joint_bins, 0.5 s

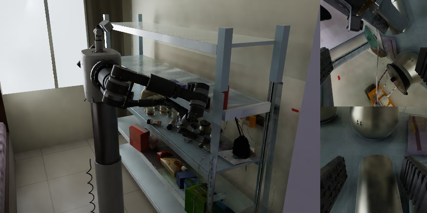R joints -22 73 -27 -82 -8 45 108, 624 -200 43, 79 33 -52, 38 -92 0, 51. L joints 44 98 118 48 -67 -50 -5, 594 -112 130, 34 -83 -43, 23 52 -82, 80. Camera -287 -1655 904, 35 87 -34, 93 -37 0

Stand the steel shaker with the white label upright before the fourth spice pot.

130 130 124 129 143 123 123 161 128 128 128 128 128 128 128 255
